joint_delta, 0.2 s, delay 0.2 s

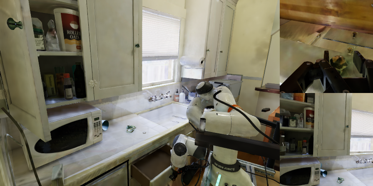R joints 104 -67 -130 -163 -134 98 105, 248 -17 -146, 16 -40 -90, 24 90 -36, 47. Camera 1 806 632, 53 -81 -24, -84 -55 0

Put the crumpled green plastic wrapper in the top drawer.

R461532657459654481482505
